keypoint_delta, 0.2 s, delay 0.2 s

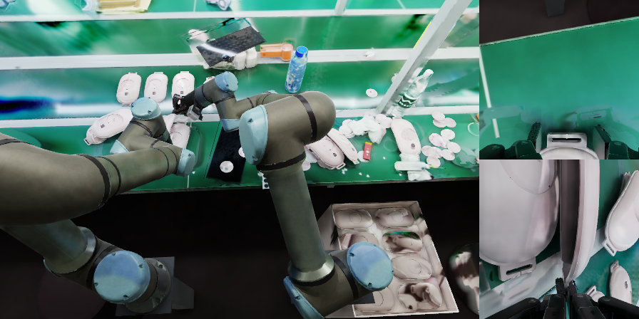R -256 911 736, -73 67 13, -66 -75 12, 5. L -259 933 514, 0 100 0, -99 0 13, 53. Camera 948, 1 87 49, 100 -1 0

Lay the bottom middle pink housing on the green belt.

R500500500496496500502502499 L500502500505501500495501501
